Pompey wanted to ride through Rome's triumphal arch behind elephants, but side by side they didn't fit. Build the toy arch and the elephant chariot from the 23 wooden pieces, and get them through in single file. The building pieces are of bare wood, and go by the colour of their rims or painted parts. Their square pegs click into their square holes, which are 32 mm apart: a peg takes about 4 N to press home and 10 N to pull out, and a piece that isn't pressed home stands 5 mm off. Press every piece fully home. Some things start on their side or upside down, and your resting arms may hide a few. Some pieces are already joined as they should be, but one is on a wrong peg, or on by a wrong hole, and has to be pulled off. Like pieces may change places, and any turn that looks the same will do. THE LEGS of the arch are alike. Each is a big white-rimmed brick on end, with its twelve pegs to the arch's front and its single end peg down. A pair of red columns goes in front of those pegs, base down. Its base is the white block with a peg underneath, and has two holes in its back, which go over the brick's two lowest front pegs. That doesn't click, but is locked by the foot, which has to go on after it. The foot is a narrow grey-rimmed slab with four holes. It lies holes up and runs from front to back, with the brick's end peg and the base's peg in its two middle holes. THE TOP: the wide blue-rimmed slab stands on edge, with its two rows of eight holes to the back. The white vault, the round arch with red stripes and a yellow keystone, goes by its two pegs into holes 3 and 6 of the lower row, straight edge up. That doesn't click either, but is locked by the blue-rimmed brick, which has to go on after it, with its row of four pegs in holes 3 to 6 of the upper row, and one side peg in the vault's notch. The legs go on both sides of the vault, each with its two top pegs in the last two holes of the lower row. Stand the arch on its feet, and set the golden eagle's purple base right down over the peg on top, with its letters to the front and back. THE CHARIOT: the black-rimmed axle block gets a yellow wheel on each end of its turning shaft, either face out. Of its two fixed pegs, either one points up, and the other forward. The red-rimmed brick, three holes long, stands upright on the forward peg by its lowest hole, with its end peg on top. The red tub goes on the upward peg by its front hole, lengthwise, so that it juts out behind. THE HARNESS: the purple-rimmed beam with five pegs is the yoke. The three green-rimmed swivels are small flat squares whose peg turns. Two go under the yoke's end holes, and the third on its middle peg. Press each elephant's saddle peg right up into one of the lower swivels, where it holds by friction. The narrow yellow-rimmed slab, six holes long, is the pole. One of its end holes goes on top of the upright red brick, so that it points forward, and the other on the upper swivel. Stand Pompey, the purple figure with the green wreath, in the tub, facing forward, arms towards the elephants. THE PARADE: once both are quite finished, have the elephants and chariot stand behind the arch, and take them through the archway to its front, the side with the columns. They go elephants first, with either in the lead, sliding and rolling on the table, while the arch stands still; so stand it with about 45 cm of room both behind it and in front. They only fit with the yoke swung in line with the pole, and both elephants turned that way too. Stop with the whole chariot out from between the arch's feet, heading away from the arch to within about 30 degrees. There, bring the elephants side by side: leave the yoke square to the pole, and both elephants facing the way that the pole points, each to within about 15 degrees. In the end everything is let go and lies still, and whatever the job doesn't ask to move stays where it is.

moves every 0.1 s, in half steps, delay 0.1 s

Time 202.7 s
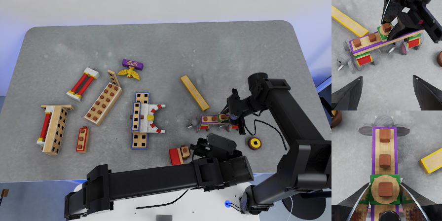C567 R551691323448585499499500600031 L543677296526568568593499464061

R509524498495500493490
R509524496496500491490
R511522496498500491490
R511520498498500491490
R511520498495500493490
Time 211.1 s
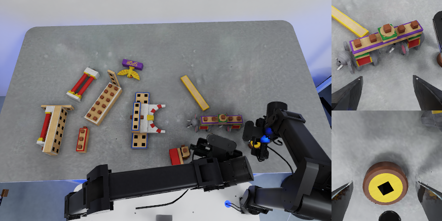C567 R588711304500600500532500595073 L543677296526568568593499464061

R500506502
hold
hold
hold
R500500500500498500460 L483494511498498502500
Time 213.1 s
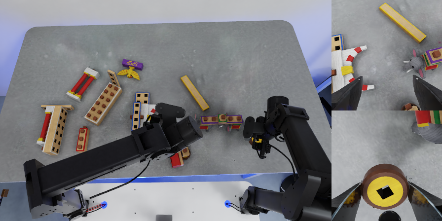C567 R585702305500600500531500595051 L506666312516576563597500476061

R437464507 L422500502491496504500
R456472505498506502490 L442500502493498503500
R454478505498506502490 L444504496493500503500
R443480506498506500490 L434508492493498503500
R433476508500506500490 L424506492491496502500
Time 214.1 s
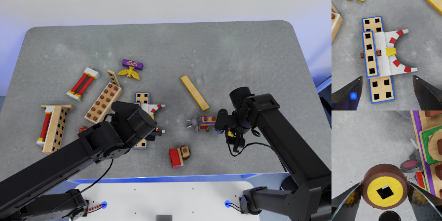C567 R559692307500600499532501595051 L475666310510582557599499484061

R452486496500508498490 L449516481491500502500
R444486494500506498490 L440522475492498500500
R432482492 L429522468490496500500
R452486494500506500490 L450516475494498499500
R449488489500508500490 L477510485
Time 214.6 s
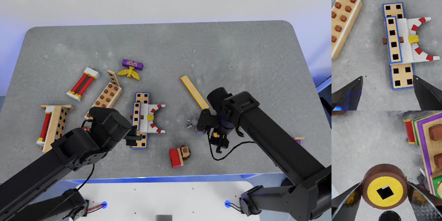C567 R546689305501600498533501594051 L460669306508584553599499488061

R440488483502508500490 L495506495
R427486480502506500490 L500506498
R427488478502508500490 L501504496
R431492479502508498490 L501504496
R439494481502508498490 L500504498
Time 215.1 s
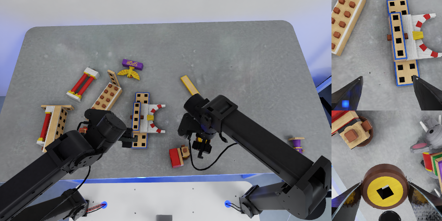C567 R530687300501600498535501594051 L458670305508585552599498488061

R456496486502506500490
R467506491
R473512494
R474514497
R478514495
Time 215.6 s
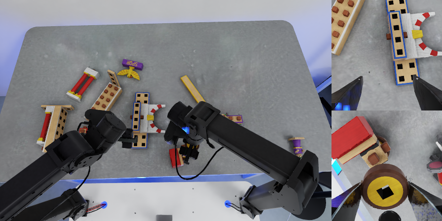C567 R521688297502600498537501593051 L458670305508585552599498487061

R484512497
R486510499
R486510499502504500490
R486510497
R486510497
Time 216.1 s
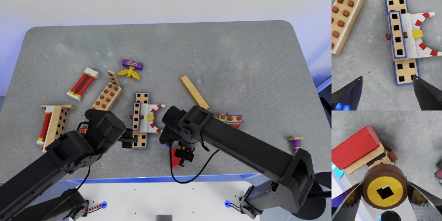C567 R518691295502600499538501593051 L458670305508585552599498487061

R492508500
R495504503
R497502503
R497500505
R499500506
R499500504
R499500504
hold
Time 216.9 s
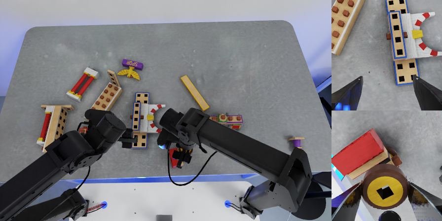C567 R516692294502600499538500592051 L458670305508585552599498487061

hold
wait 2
R500504502498500498490
R500510502495500495490
R502514502491500494490
R502514502491500494490
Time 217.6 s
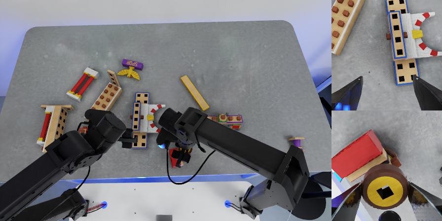C567 R516694295504600498539501592051 L458670305508585552599498487061

R502508500495500497490
hold
hold
hold
hold
hold
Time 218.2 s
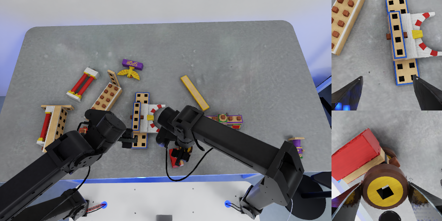C567 R517695296506600495540502592051 L458670305508585552599498487061

hold
hold
R498498500
R497498497498498500490
hold
hold
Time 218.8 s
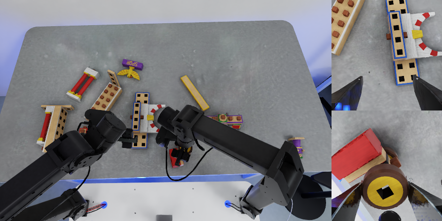C567 R516695295506600494539503592051 L458670305508585552599498487061

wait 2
R500502500
R500504500
R500506500
R500508500
R500510500
R500510498
R500510498
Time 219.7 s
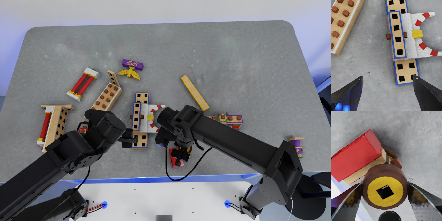C567 R516696295506600494539503592051 L458670305508585552599498487061

R502512498
R502510498
R502510498
R502510498
R502510498
R500510498
R500510498
R502510498
R502510498
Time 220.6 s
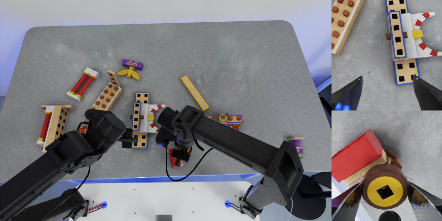C567 R516696295505600495539503592051 L458670305508585552599498487061

R500508498
R500508498
R502508498
R502508498
R500508498
R500508498
R502508498
R502508498
R502502498
R502498498
R502494498
R502490498
R502492498
R502492498
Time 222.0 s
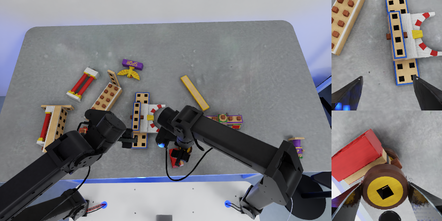C567 R516696295506600494539503592051 L458670305508585552599498487061

R500492500
R500494502
R500494502
R500492502
R500494502
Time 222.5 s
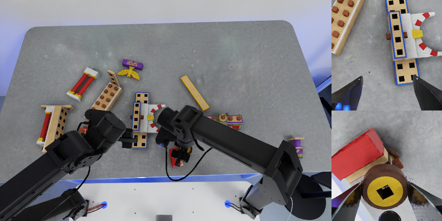C567 R516695295506600493539504592051 L458670305508585552599498487061

hold
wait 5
R502504500
R502506500
R502510500
R502512500
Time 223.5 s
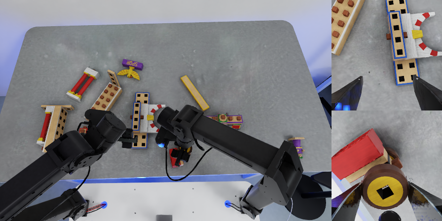C567 R516695295506600494539503592051 L458670305508585552599498487061

R502512500
R502512500
R502510500
R502508500
R502508500
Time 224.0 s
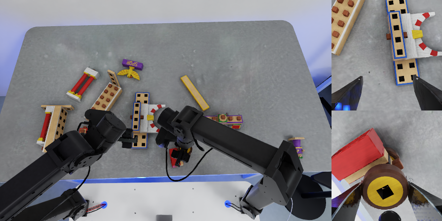C567 R516696295506600494538503592051 L458670305508585552599498487061

R502508502
R502508500
R500508500
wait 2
R500506500
R500512498
R500516498
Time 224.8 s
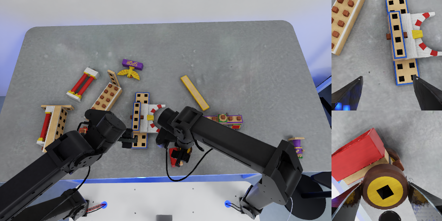C567 R516697295506600494538503592051 L458670305508585552599498487061

R500520498498500498490
R500516500
R500516500
R500516498
R500514498
R500514498
R500514498
R500514498
R502514498
R502514498
R500514498
R500514498
R500514498
R500514498
R500508500
R500504500498500500490
hold
R502504500
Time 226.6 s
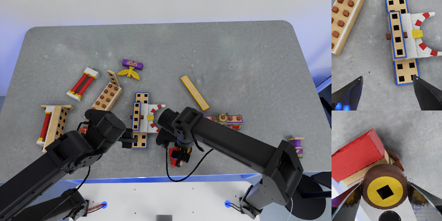C567 R516697295505600494538503592051 L458670305508585552599498487061

R500506500
R502506500
R500506500
R500506500
R500506498
R500506498
R500506500
R500506500
R500506500
R500504500
R500504500
R500510498
R502516498
R502520498498502498490
R502524498
R502522498
R503518497
R502516498
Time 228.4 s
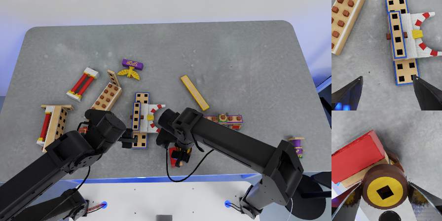C567 R516698295505600495538503592051 L458670305508585552599498487061

R502516498
R502516498
R502516498
R502516498
R502516498
R502516498
R502516498
R502516498
R502516498
R502516498
R500508498
R500500500498500500490
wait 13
R500502498498500498516 L509504498498506502524
R500502498498500498516 L515508497498514502524
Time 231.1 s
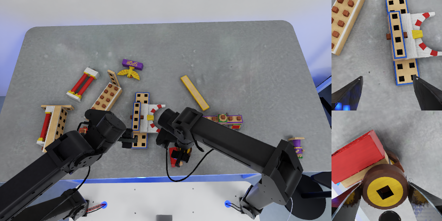C567 R516698295505600494539503592051 L458670305508585552599498487066

R502502498500500500513 L532514493495528503514
R500496500 L545518491493538505500
R497464503 L552522489493544505500
R495438505 L550522486495544505500
R497448503 L535514491498530502500
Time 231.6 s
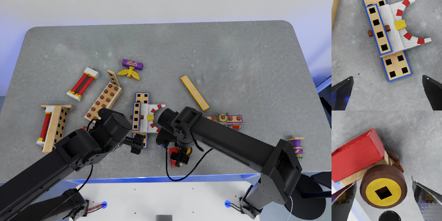C567 R516696295506600494539504592065 L466674303517588545594500465084

R520454504502510500500 L533514491498530502500
R537448508505520503500 L537516488498536502500
R532452511507520504500 L533514489498530502500
R541464511511524504500 L535514487498532502500
R553474511513532505500 L542516484498538500500
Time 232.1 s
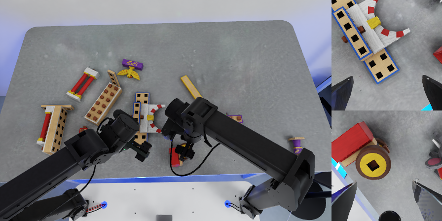C567 R521685297502600497548502588065 L473677301525589538583501444084

R563474513515538507500 L549520480498546500500
R563478511517540508500 L550520478498548500500
R562484507517538508500 L548520476498548498500
R560484507517538508500 L548520476501548496500
R536490506511524506500 L547518473501548496500
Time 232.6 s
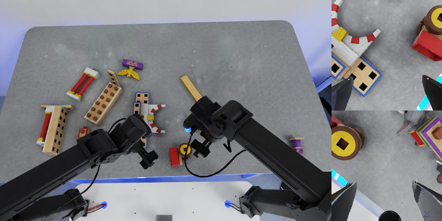C567 R535680299497600508571496571065 L482682297536589527560500420084

R513496505505512503500 L547518473501548496500
L547520471501548494500
L545520471501546494500
L531512478501532494500
L526512485501522496500
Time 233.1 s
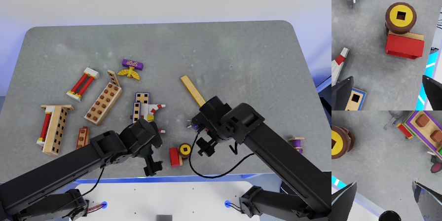C567 R539679299496599512576495565065 L492686291545588514530500405084

L523516489501516496500
L523518489499514496500
L519514490499512496500
L518510492499512496500
L516510491498512498500
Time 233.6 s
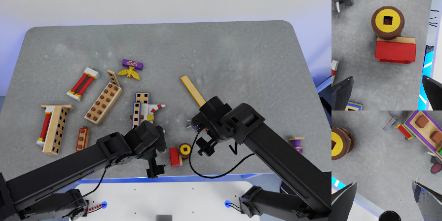C567 R538679300496599512576495564065 L495690290548587511520501402084

L517512489498510498500
L517512489498510498500
L512508492498508498500
L508504493
L506502493
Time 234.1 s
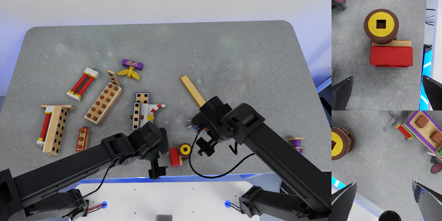C567 R538679300496599512576495564065 L498692289549587509515501401084

L504502493
L504502493
L503502495
L503500497
hold
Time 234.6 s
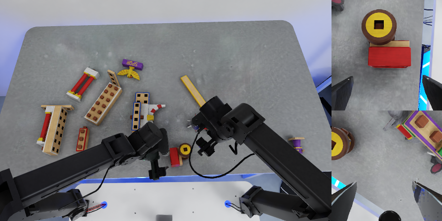C567 R538679300496599512576495564065 L498692289549587507514501401084

hold
hold
L504508499
L510514500500502500500
L514524501500504498500
L516528501
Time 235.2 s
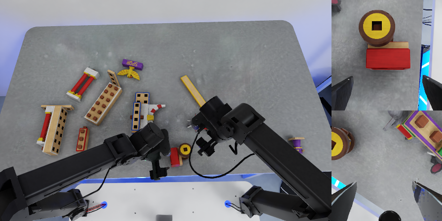C567 R538679300496599512576495564065 L499694288549587506513500401084

L516526501500504498500
L512514503
L510510502
L508512500
L508516500
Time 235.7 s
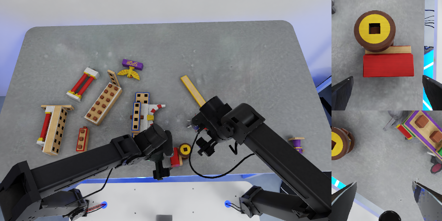C567 R538679300496599512576495564065 L502698289550586506511500401084

L506514501
L508514502
L508512502
L504508501
hold
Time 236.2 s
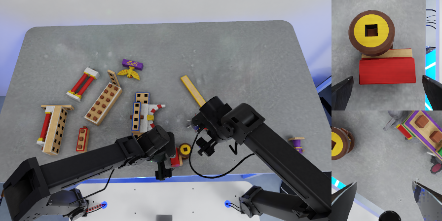C567 R538679300496599512576495564065 L504701289551586505510500400084

hold
hold
L498502502500498502460
L498502502500498502460
L498502500500498502460
